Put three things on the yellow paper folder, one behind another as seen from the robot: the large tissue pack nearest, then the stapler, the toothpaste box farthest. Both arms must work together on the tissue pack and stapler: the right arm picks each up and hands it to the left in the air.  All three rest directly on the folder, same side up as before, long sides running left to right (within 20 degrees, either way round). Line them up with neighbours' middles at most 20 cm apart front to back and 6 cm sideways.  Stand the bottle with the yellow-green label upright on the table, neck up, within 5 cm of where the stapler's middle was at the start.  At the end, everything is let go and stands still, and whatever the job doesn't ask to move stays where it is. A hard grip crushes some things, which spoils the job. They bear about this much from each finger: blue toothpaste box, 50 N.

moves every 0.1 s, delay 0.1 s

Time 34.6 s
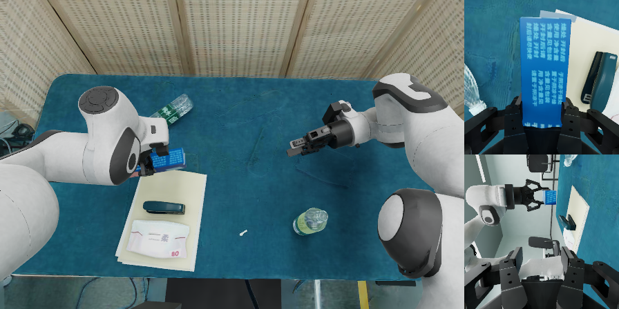C569 R542678318405505470505600501050e581598251 L443691313500600500518500402041e435558218

L521537490500514500490
L509551496
L499546502
L499530503
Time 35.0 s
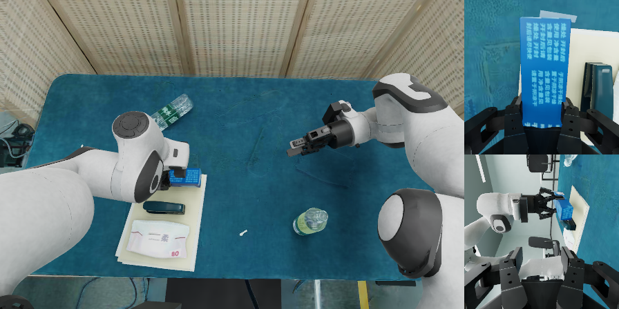C569 R542678318405505470505600501050e581598251 L454707306501600499496499400041e438562226

L499511504
L499509502
L499507501501499500529
L499502502501499500529
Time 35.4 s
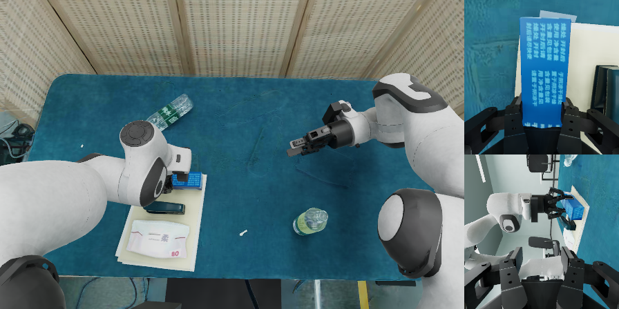C569 R542678318405505470505600501050e581598251 L454714307501600499496499400041e439565232

L498498502500500500529
L498498500500500500522
L498499501500500500513
L499499501500500500505
